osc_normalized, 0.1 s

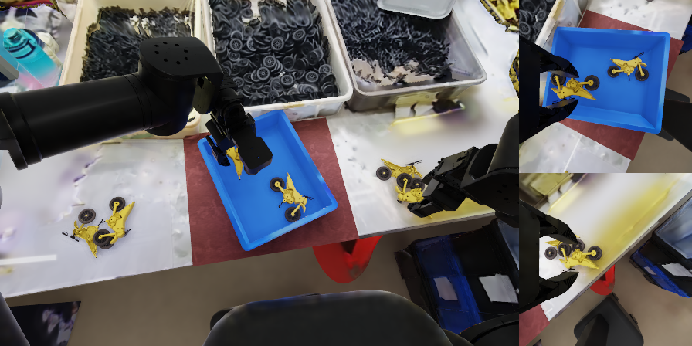R 292 -389 36, 15 -10 -98, -72 67 -18, 63. L 448 29 77, -2 -4 -100, -38 92 -3, 51. Camera 152 23 701, 36 -6 -93, -16 -99 0

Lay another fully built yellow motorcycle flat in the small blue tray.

[-0.003, 0.000, -0.028, -0.001, 0.003, 0.000, -0.34, -0.004, 0.003, -0.079, -0.002, 0.000, 0.005, 0.23]
